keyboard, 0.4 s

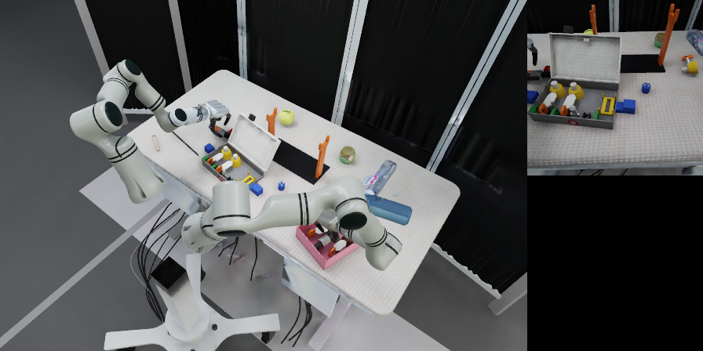R 211 1092 655, -7 98 -20, -60 12 79, 37, tips -17 94 113, -33 126 135, -29 87 77, -41 86 60, -60 81 54. L -173 1105 1165, 21 97 -16, 63 -1 78, 49, tips 19 89 119, 43 129 141, 36 84 80, 49 85 63, 64 81 53. Camera 1150, 0 77 64, 100 0 0

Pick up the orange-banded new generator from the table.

R> z6 L> d2 f13 z7
